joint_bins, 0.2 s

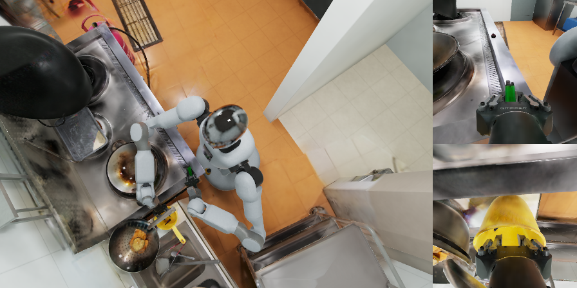R joints -1 73 -60 72 -140 32 34, 520 135 227, 7 59 -80, -100 8 -2, 35. L joints 36 -35 36 -115 -25 21 50, 228 -29 272, -24 -75 -62, -96 26 6, 24. Camera 146 160 1754, -11 -16 -98, -82 57 0

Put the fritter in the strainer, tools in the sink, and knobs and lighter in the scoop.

127 102 136 155 148 127 115 91 125 132 113 151 110 128 146 0
